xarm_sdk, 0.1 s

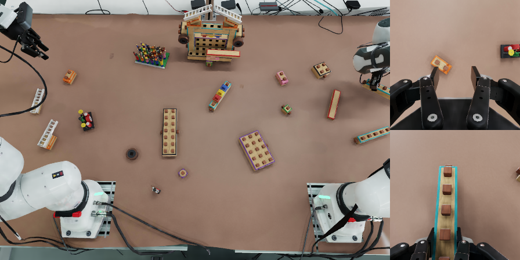R 520 -788 53, -25 -43 -87, -86 52 -1, 32. L 573 703 218, -8 -33 -94, -94 -30 18, 51. Camera -49 58 1044, 33 1 -95, 1 -100 -1
right.set_servo_cartesian([519.7, -787.8, 53.3, -179.5, -30.1, -121.5])
right.set_gripper_position(309)
left.set_servo_cartesian([573.3, 703.5, 217.6, 168.9, -16.5, -69.2])
left.set_gripper_position(490)

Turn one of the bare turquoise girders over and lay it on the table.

right.set_servo_cartesian([528.9, -791.0, 30.1, -179.9, -30.0, -120.6])
right.set_gripper_position(3)
left.set_servo_cartesian([582.3, 707.8, 207.6, 168.9, -16.0, -71.3])
